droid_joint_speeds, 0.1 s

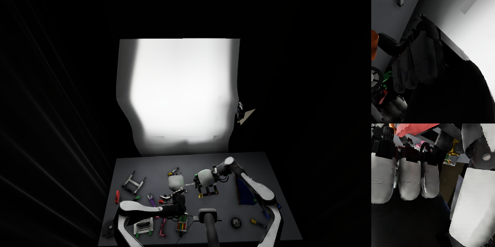R joints -24 -86 110 -103 77 -4, 460 -84 99, -24 -5 -97, 15 -99 1, 15, tips 32 94 73, 33 53 78, 25 75 10, 40 75 -2, 55 74 -17. L joints 37 -83 57 -74 -77 128, 473 92 76, 34 -52 -78, 94 18 29, 19, tips 35 -96 68, 35 -50 70, 16 -73 11, 30 -72 -4, 44 -72 -18. Camera -56 55 1193, 70 -2 -71, -4 -100 -2

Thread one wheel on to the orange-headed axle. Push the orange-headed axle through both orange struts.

[0.00, 0.00, 0.00, 0.00, 0.00, 0.00, 1.00, 0.000, 0.000, 0.000, 0.000, 0.000, 0.000, 0.000, 0.000, 0.000, 0.000, 0.000, 0.000, 0.000, 0.000, 0.000, -0.06, -0.09, 0.04, -0.04, -0.03, 0.07, 1.00, 0.000, 0.000, 0.000, 0.000, 0.000, 0.000, 0.000, 0.000, 0.000, 0.000, 0.000, 0.000, 0.000, 0.000, 0.000]
